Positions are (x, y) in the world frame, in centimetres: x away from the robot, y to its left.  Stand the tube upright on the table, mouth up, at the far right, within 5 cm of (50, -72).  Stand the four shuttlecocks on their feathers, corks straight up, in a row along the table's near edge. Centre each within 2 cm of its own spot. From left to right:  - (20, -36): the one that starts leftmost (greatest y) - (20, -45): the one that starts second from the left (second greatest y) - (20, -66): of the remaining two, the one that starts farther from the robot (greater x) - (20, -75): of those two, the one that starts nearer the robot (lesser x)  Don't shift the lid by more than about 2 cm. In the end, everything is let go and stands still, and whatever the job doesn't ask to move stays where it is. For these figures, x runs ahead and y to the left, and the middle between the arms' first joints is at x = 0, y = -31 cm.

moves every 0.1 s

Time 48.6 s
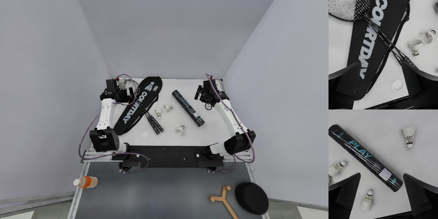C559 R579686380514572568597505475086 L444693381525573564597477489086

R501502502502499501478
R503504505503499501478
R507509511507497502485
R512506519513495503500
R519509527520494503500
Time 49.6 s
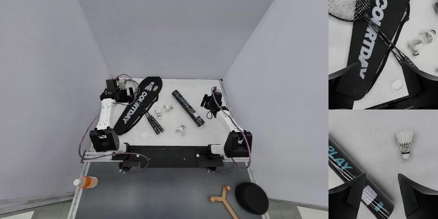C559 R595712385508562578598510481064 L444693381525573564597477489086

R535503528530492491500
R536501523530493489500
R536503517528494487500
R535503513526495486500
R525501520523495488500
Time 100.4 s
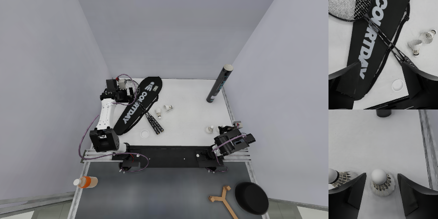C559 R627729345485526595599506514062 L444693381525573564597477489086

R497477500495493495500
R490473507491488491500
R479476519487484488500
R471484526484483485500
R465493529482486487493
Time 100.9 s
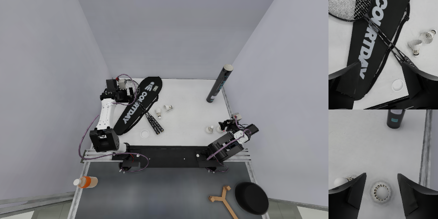C559 R622717353472535589593489534061 L444693381525573564597477489086

R468497530482490488493
R468501529482495492495
R467503529482499494500
R464507526482502496500
R463508526482504496500
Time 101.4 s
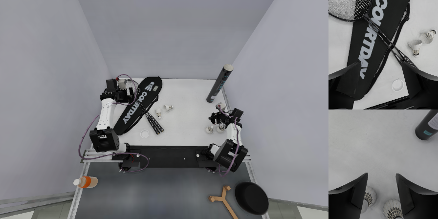C559 R601717363458554573583491554056 L444693381525573564597477489086

R462510525483506496500
R460511524484507496500
R457508523487509495500
R455505524490511493500
R452502525494512492500
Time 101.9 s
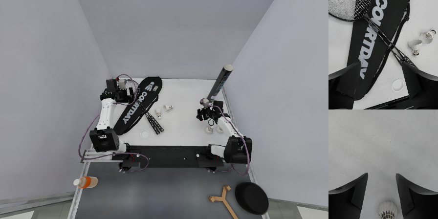C559 R578722367457570556579500561056 L444693381525573564597477489086

R450500525497514492500
R449498524501516493500
R446497524504518493500
R443494523508520495500
R440492523511521496500
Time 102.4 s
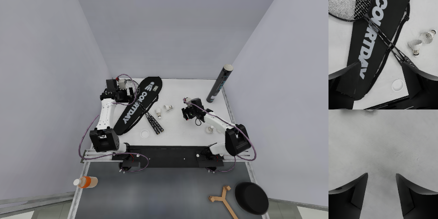C559 R552726368465577553581496558056 L444693381525573564597477489086

R437489520514523499500
R435487519517524502500
R432483516520524506500
R430480513522525509500
R430477509524525513500
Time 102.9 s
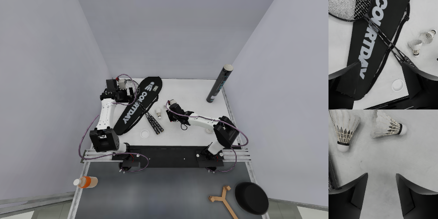C559 R524726365473571565587490548056 L444693381525573564597477489086

R429476506525524516500
R437481506523523517500
R444487507521522518500
R464497518517519515500
R480505526514516512500
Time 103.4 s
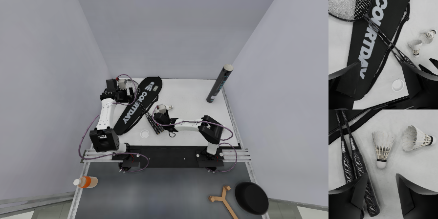C559 R501728362474556579593494535056 L444693381525573564597477489086

R491504528511513509500
R495500527510511508500
R497493522509509507500
R498489518508508506500
R499488514508508504500
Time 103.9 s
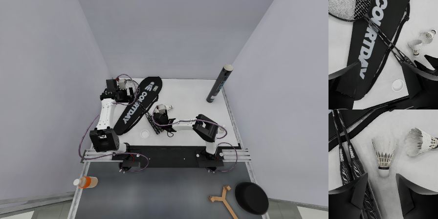C559 R499732366474552581595498532056 L444693381525573564597477489086

R500490513507508503500
R501491512507508503500
R501491512507507503500
R501490512507507503500
R501491512507508503500
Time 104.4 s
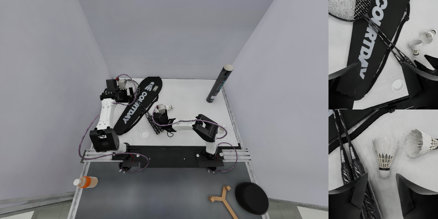C559 R499731366474552581595498532056 L444693381525573564597477489086

R502492511506508502500
R502492511506508502500
R502492511506507502500
R502492511506507502500
R502492511506507502500
R502492511506507502500
R502492511506507502500
R502492510506507502500
R502493509505506502500
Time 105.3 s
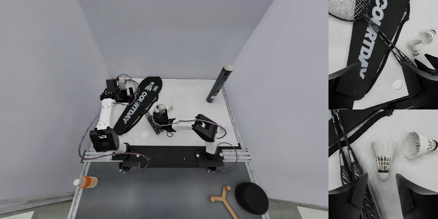C559 R499731368476549584596498529056 L444693381525573564597477489086

R501494506504505501500
R501495504502503501500
R501496503502503501500
R501497503
R501497502
R501497502
R501498502
R501498502
R501498502
R501498502
R501498502
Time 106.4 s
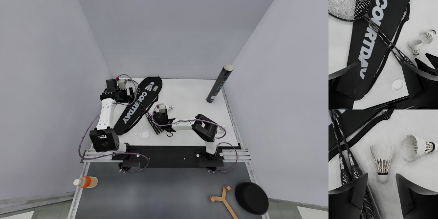C559 R499730369477547585596498527056 L444693381525573564597477489086

R501498502
R501498501
R500498501
hold
hold
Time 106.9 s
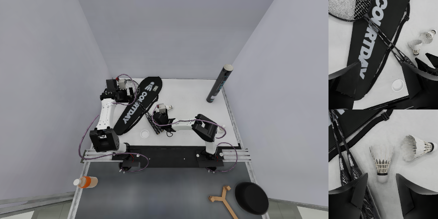C559 R499730369478547586597498526056 L444693381525573564597477489086

hold
R500502501500501500492
R499504502500501500492
R499511504500501500493
R498515507
R498518509
